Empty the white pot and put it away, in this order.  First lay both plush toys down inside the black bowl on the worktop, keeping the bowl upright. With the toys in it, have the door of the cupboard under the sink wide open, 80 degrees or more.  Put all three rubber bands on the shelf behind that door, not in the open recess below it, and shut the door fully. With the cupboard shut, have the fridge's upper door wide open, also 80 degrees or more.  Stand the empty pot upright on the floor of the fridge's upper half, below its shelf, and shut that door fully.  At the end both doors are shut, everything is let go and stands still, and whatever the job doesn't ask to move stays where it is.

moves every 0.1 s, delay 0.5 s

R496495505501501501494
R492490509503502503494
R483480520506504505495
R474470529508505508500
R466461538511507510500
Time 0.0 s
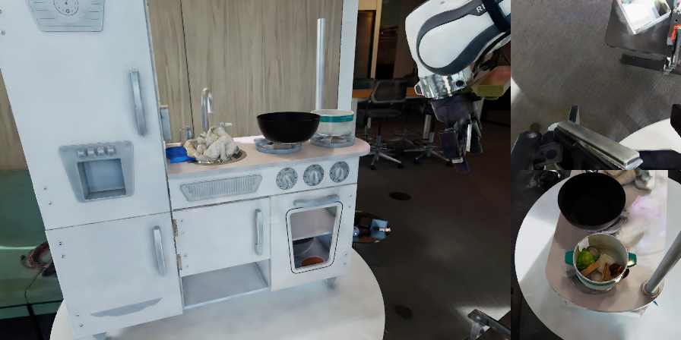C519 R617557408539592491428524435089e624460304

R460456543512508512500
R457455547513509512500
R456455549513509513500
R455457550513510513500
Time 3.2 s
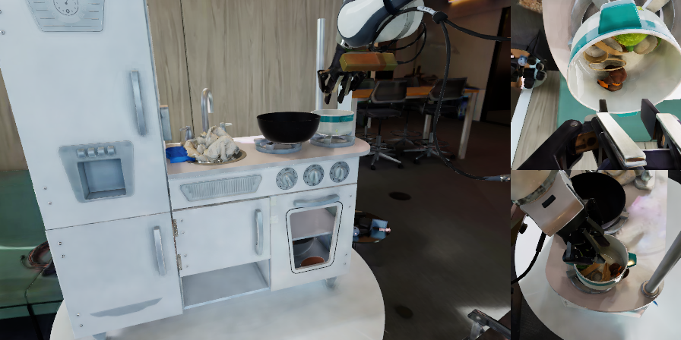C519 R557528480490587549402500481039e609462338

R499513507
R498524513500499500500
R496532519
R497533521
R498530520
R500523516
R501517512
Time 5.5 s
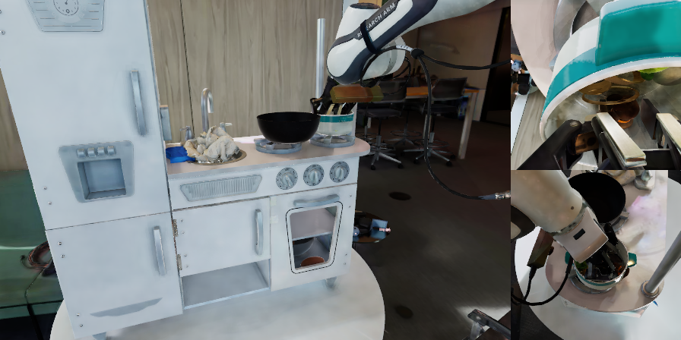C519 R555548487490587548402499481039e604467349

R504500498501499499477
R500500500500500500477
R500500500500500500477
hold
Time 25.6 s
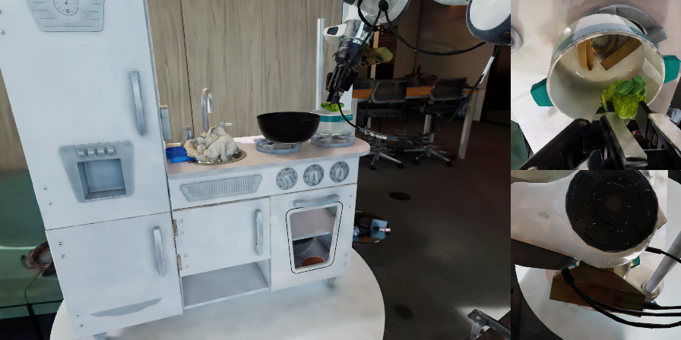C519 R556530476467592481524489404026e606484374

R498498500
hold
R500502500
hold
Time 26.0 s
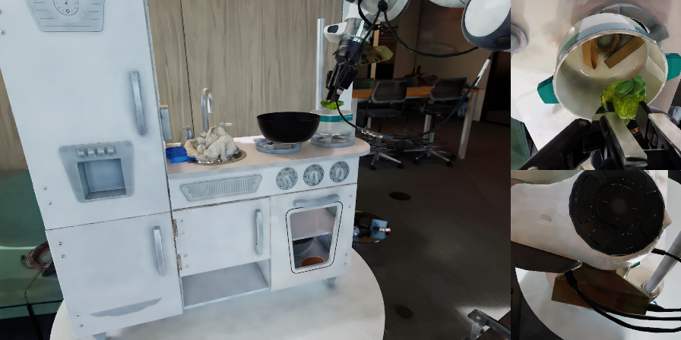C519 R555528477465592482523490403026e606486376

hold
hold
hold
hold
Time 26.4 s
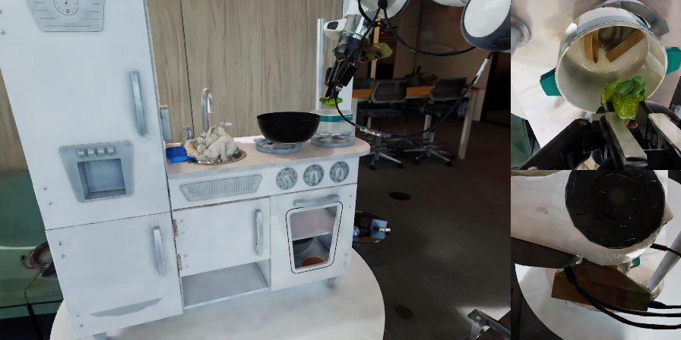C519 R554526477465592483523490403026e606486376

R494500496501502500490
R488500492501503500490
R475500485501506500490
R465500477502509500490
R453500468503512499490
R447501460503514499490
R445502454504515498490
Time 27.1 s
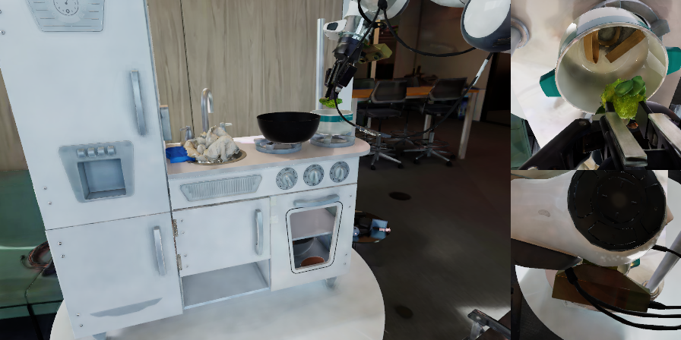C519 R554527477464592482523490403026e606486376

R447504452504515498490
R458515457503514498490
R468526463503512498490
R483539474503509497490
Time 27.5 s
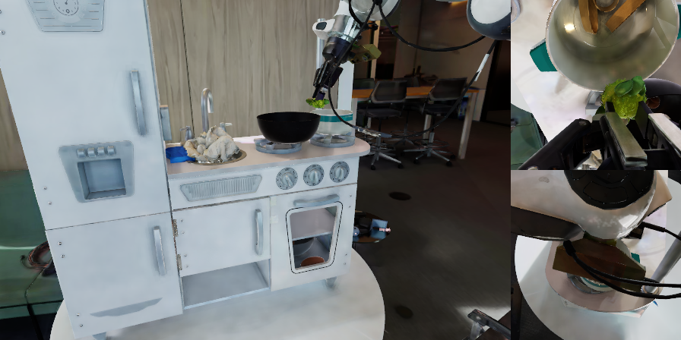C519 R539526473461591487513492401026e603480369

R493548482503506497490
R502546488503504497490
R506540492503503497490
R508530493503502498490
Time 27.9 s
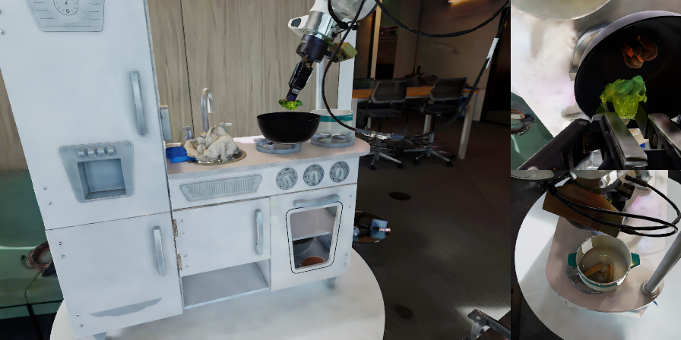C519 R522526463459591493501493400026e600474360

R507522494504501498490
R506513494504500499518
R506508494504499499518
R507506493503499498518
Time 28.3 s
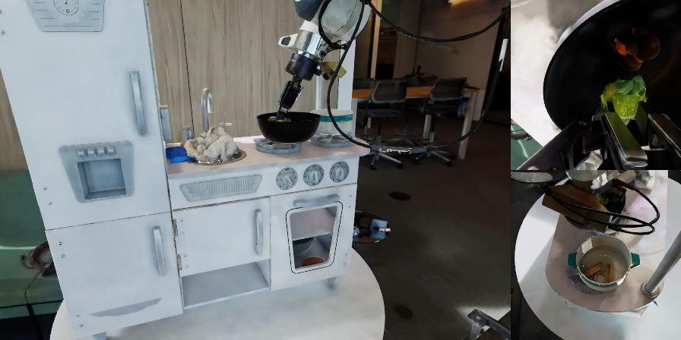C519 R516540459460591495495492400026e599472356

R507505493503499498512
R506503494503499499500
R506502495503499499500
R506502494503499499500
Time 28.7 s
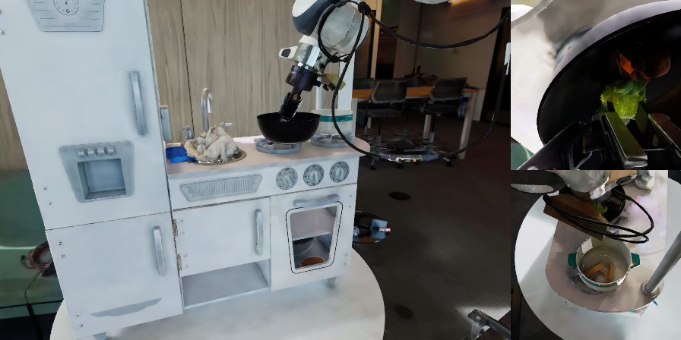C519 R516544459460592496493493400029e599472356

R506503495502499498500
R505503496
R504503499
R503503501
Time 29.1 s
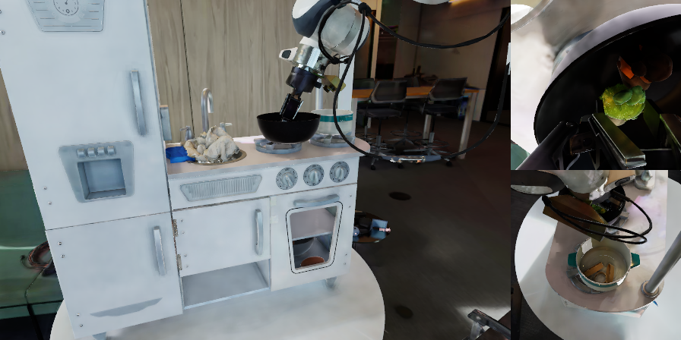C519 R516545459460592497493494400044e599471355

R501502503
R500501503
R499500502
R498500502
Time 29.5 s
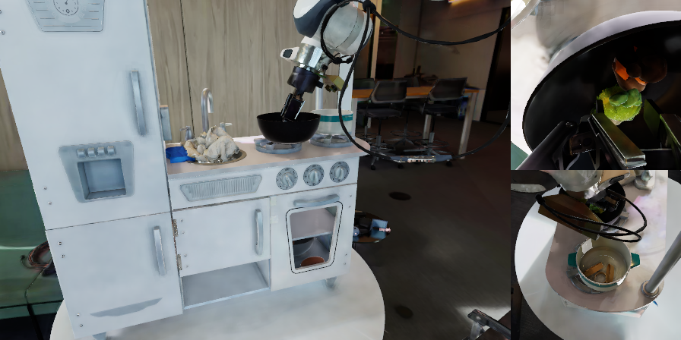C519 R517545457461592498493495400044e600470353

R498500502
R498500502
R498500502
R498500502
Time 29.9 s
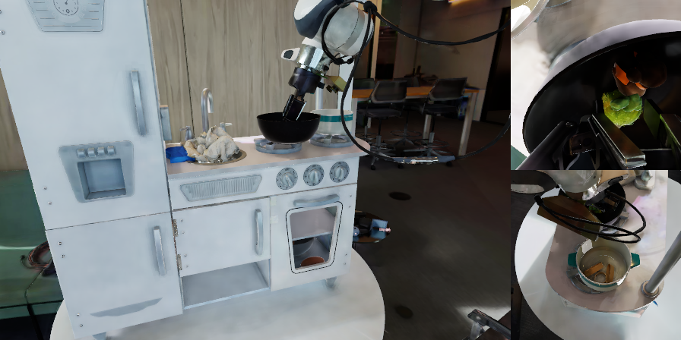C519 R518546457462592499494496400044e600469353

R498500502
R499500502
R499493502
R500486502
R501471500
R503460496499502500500
R505454486498508500500
R506452477498513499500
R506466461498522499500
R505480449498528499500
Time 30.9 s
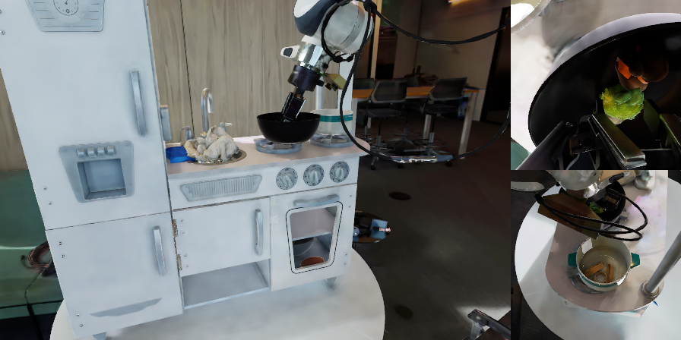C519 R517543458461592500494497400044e600469352

R506496441499533499500
R507505437500535499500
R509509437501535499500
R510510438501534500500
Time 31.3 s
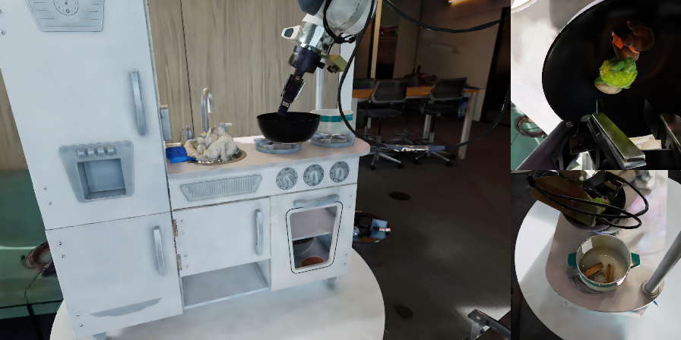C519 R517531458460592504486498401044e601467349

R511511441501533500500
R511511444501532500500
R510514447502532500500
R509517450502531501500
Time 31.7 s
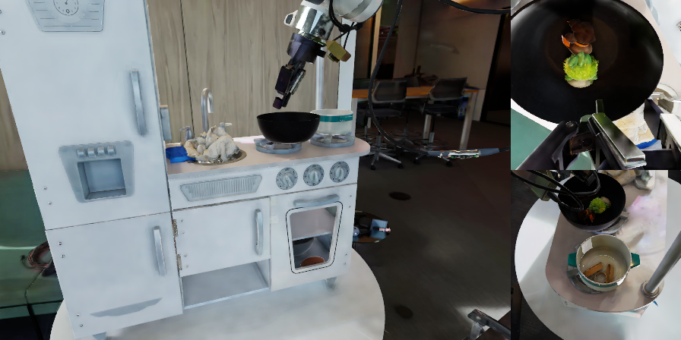C519 R515527445464592515457498410044e605462336

R508523452503531501500
R509527455503530500500
R508538460504529500500
R506547464504528501500
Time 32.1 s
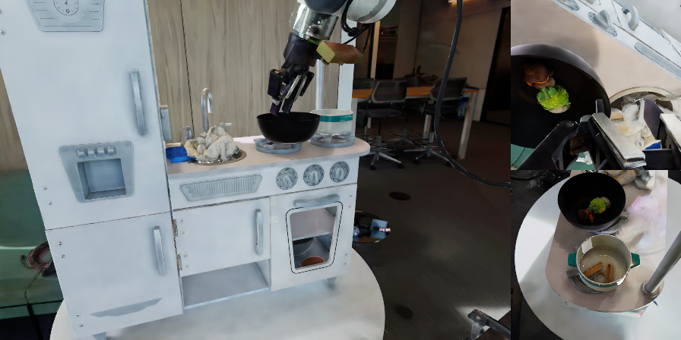C519 R513529429471592528428499430044e610459321

R504560474505522501500
R503569484505516501500
R501574493505510501500
R498577499504507501500
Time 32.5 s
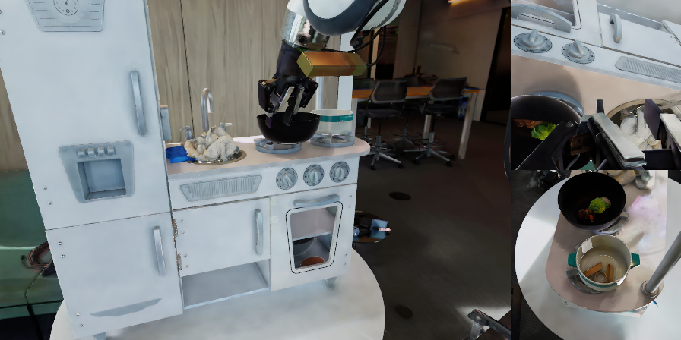C519 R511534416478591535413499450044e611459313

R496574502502504501500
R494569502501503502500
R493563502500503502500
R492559501500503503500
